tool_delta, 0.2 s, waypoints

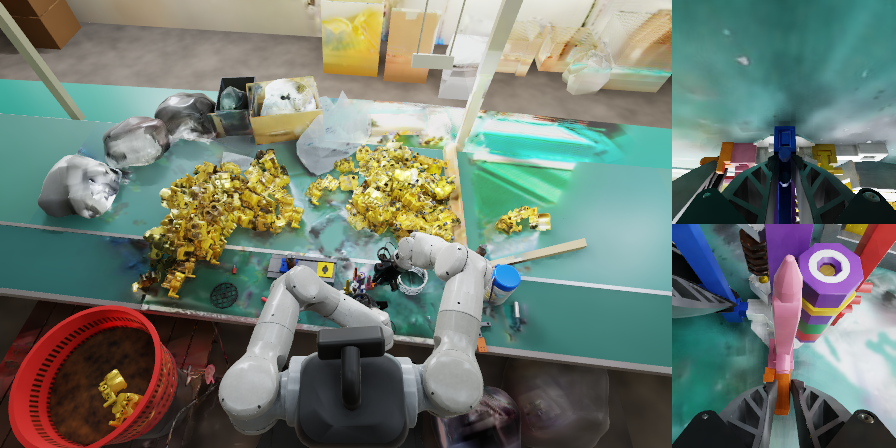R 144 1288 564, -49 87 -13, -26 0 97, 12. L 84 1272 503, -17 71 68, -97 -1 -24, 8. Camera 1310, -1 84 54, 100 1 0

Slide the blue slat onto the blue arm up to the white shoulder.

R500500500500500500488 L495500505500500500492
